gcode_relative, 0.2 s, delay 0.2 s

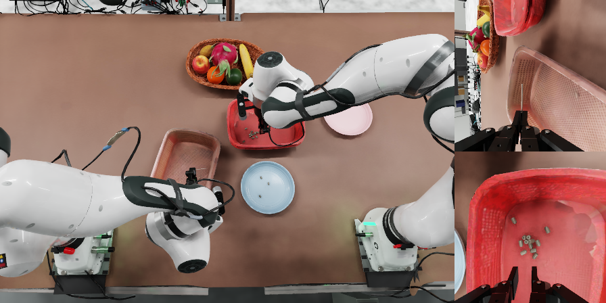R 367 -111 68, -13 -2 -99, 99 9 -13, 21. L 179 139 137, 82 8 -57, -57 -6 -82, 4. Camera -89 23 1049, 35 0 -94, -1 -100 0

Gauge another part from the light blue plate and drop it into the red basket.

T1 G91 G1 X-24.3 Y0.4 Z11.3 A-0.7 B-1.1 C-6.7 S21.2
T2 G91 G1 X0.0 Y0.0 Z0.0 A0.0 B0.0 C0.0 S0.0
